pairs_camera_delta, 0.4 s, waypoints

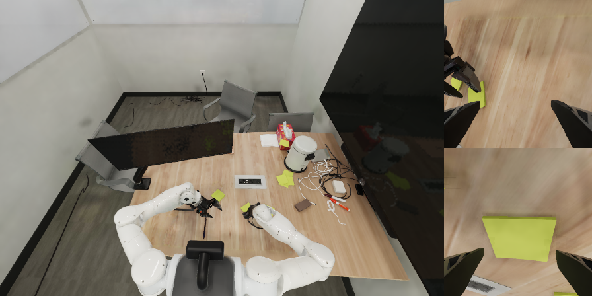R 185 417 1235, -18 20 96, -84 47 -25, 78. L -40 407 1135, 62 64 45, -77 59 23, 79. Camera 1246, -1 -65 -76

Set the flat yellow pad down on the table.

R: position x=+2 y=+12 z=+17 rotation rx=-0.3 ry=-0.2 rz=+0.1 grip=+1 | L: position x=+0 y=+0 z=+0 rotation rx=+0.0 ry=+0.0 rz=+0.1 grip=+1
